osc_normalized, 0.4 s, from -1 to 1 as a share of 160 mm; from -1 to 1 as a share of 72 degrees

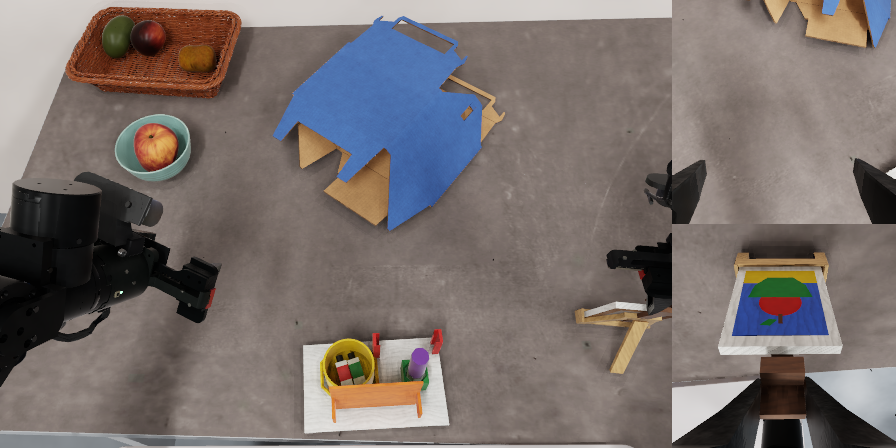R 204 -327 153, -19 3 -98, -12 -99 -1, 24. L 262 206 192, 57 -29 -77, -45 -89 0, 87. Camera -1 1 710, 50 5 -87, 0 -100 -5

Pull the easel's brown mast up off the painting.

[0.003, 0.000, -0.054, 0.000, 0.000, 0.000, 0.72, 0.000, 0.000, 0.000, 0.000, 0.000, 0.000, -1.00]
